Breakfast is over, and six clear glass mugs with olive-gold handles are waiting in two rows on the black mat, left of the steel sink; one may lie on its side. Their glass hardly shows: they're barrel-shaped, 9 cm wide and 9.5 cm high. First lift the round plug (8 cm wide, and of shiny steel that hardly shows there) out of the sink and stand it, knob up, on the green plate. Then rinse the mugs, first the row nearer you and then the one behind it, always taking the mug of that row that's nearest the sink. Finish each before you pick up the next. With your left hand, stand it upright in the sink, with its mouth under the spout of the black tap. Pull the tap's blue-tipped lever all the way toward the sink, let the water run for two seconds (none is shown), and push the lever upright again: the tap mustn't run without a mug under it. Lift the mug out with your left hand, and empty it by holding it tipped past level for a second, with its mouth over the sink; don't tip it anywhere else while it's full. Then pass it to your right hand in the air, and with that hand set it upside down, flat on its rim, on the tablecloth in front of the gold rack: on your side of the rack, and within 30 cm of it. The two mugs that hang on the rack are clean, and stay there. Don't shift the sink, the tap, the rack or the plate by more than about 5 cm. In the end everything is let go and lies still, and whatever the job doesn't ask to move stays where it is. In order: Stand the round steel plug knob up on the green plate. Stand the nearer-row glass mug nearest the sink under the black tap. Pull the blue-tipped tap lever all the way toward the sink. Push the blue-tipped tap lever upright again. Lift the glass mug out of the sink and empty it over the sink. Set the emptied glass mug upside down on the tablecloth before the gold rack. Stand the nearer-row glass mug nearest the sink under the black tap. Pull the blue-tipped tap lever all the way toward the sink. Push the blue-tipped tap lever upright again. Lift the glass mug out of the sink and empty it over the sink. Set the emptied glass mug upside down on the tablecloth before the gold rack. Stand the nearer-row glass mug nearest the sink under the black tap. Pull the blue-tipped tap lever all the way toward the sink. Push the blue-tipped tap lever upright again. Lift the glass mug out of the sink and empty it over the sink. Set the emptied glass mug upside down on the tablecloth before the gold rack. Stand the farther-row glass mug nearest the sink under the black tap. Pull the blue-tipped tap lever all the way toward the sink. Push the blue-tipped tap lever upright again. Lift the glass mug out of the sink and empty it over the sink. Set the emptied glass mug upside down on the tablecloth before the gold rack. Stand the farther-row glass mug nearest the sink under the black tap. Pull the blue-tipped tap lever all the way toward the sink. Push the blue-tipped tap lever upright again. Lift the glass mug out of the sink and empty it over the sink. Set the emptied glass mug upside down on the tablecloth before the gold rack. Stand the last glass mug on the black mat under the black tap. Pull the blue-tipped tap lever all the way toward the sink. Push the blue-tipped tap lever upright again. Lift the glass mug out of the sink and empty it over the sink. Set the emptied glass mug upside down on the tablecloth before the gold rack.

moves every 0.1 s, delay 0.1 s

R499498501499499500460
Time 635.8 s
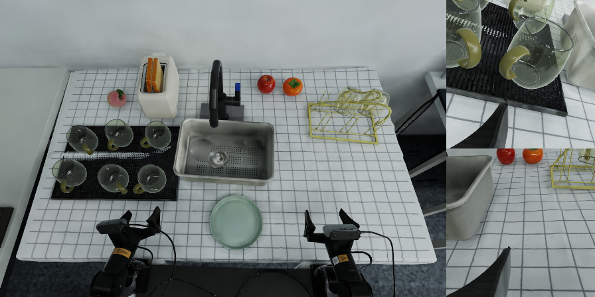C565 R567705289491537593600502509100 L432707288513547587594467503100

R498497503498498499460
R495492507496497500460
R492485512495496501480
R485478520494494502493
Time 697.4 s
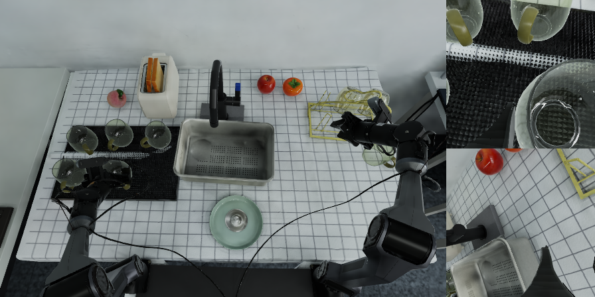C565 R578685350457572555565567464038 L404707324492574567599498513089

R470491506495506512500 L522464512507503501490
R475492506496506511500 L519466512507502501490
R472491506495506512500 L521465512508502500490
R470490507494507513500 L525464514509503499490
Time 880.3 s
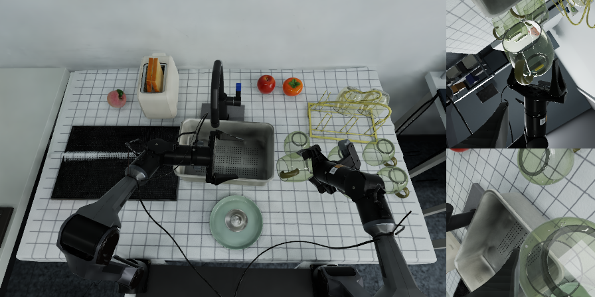C565 R554688321472578557551562440084 L502671321597525501513444582099

R517510512513485485490 L497509497499502502500
R517511512512485485490 L498508498
R517512513512485485490 L499505499
R517513513511485484490 L500503500
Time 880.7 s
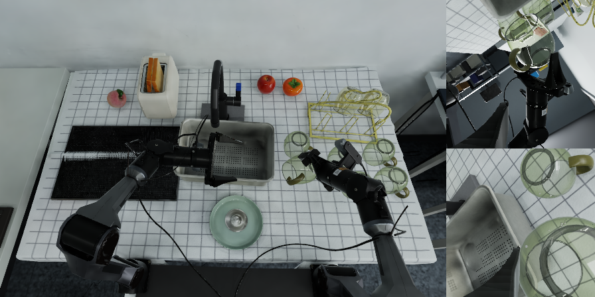C565 R558693322473576559571557459084 L502673320596526499516445582099

R516514513511485484490 L500502501
R516514512511485484490 L500502501
R516515512511485484490
R516515512511486483490
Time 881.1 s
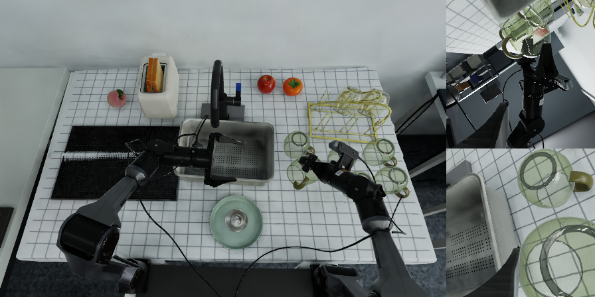C565 R561699324474576560587546480084 L501673320596527499516446582099

R516515512510486483490
R516516512510487483490
R515517512509487483490
R514517512508487483490
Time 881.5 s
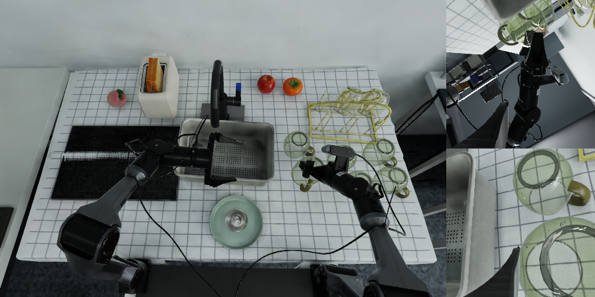C565 R564706326476575562595530501084 L501673320596527499516446583099

R513518512507488483490
R512518512506490484490
R510513509505494488490
R508511507504496491490
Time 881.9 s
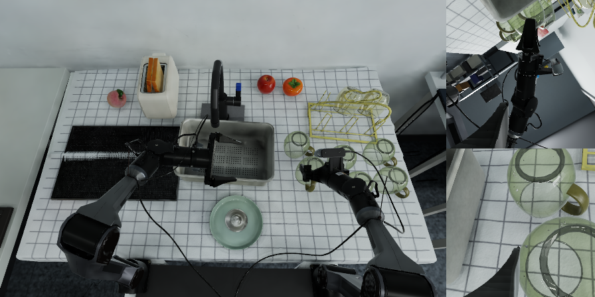C565 R567713328479575562598513517084 L501673320596527499516446582099

R506510506503497493490
R505510505502497493490
R505508504501498494490
R504507503501499496490
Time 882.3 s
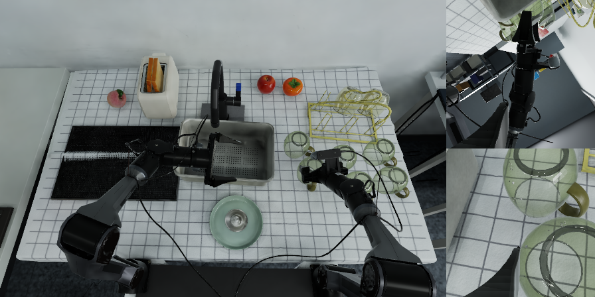C565 R568716330482576563597504523084 L501673320596527499516446582099

R504508502501499497490
R504509502501500497490
R504506502
R504506500
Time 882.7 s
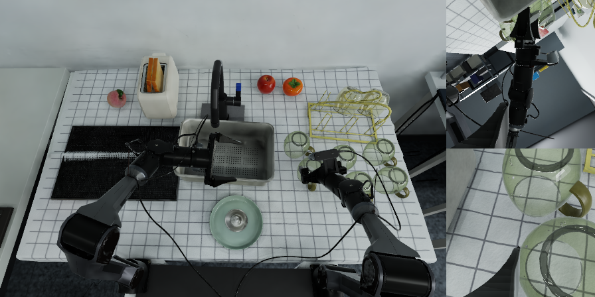C565 R568718331483575563597501526084 L501673320596527499516446582099

R504507499
R503507498
R503507497
R503507497
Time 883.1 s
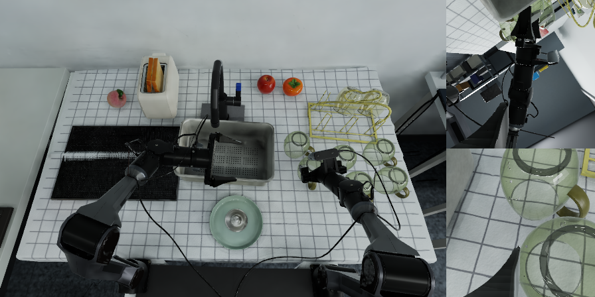C565 R568718331483574565597500525084 L501673320596527499516446582099

R503507497
R503507497
R503507497
R502506497
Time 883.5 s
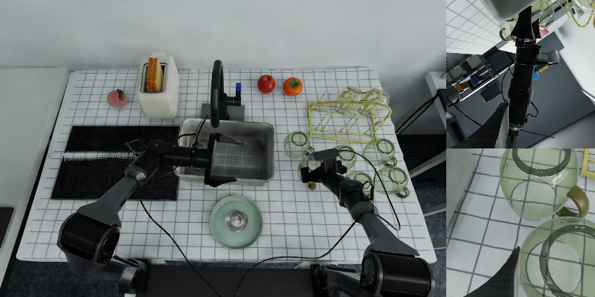C565 R568718331484574565597500525084 L501673320596527499516446582099

R501506497
R501506497
R501506497
R501505497
R501505497
R501505497
R501505497
R501505497
R501505497
R501505497
R501505497
R501505497
R501505497498499499516
R501505497498499499516
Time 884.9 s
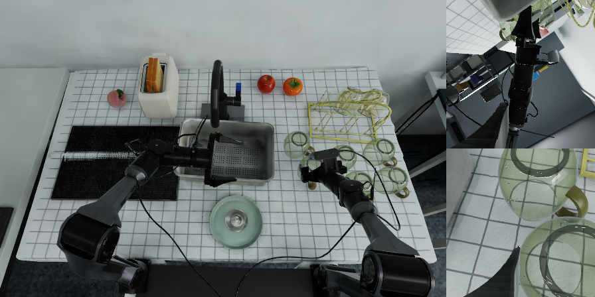C565 R568718332484574565597500524085 L501673320596527499516446582099

R501504497498500500513
R500493503
R500489506503500501500
R499489506503500500500
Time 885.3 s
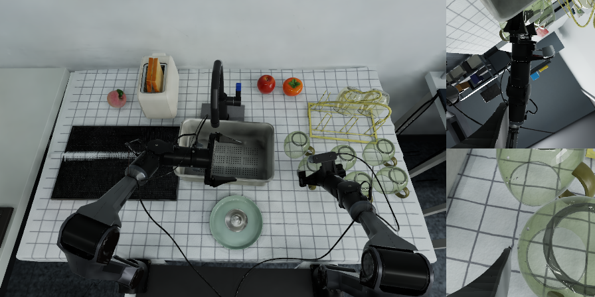C565 R569723329484578561597500525099 L501673320596527499516446582099

R499489506503500500500
R499489504503500500500
R498490501
R498486498
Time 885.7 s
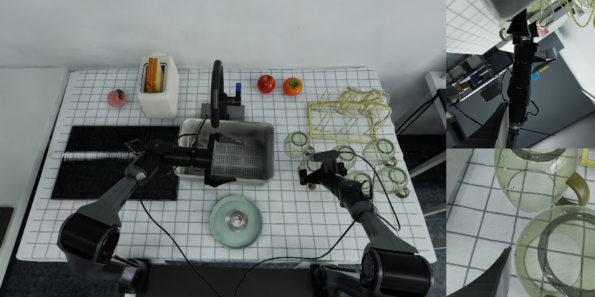C565 R569720330485577563597500524099 L501674320596527499516446582099

R499482496
R498473494501499501500
R498467491
R500458487
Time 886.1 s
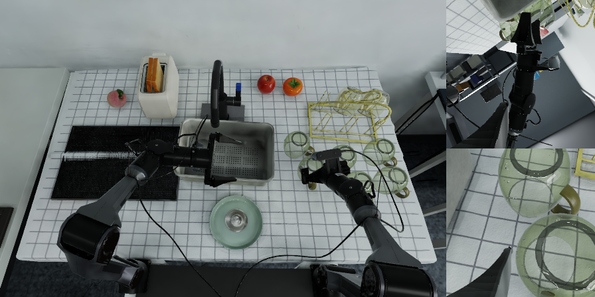C565 R569713329485575564597499524099 L501674320596527499516446582099

R503453484
R504460484
R504470486
R502486491
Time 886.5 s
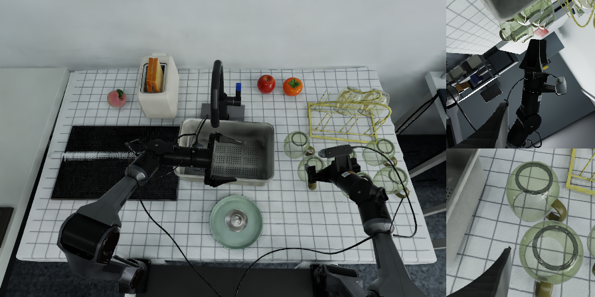C565 R569699325484575564597500525099 L501674320596527499516446582099

R501495495
R500499498
hold
hold
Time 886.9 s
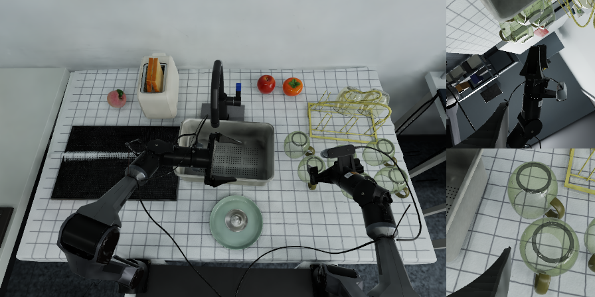C565 R570697323484576563597500525099 L501674320596527499516446582099

hold
hold
hold
hold
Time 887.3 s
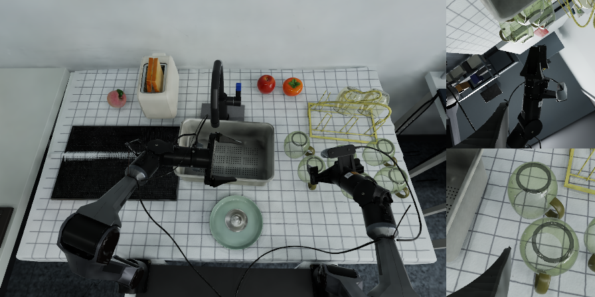C565 R570696323484576563597500525099 L501674320596527499516446582099

hold
hold
hold
hold
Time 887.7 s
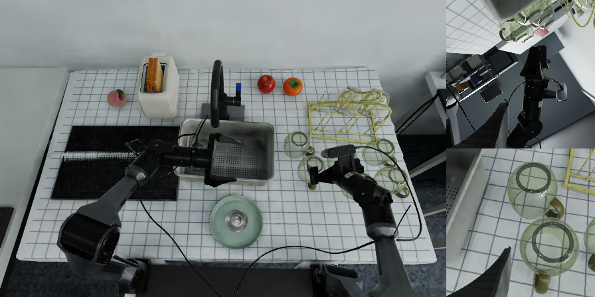C565 R570696323484576563597500525099 L501674320596527499516446582099

hold
hold
hold
hold
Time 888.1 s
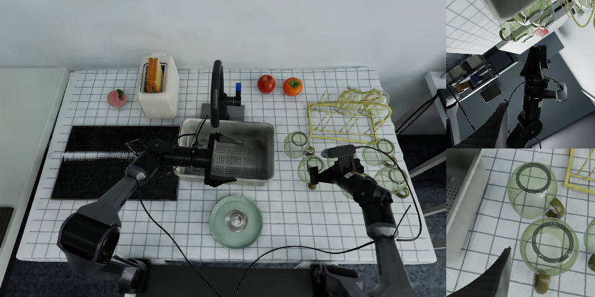C565 R570696323484576563597500525099 L501674320596527499516446582099

done
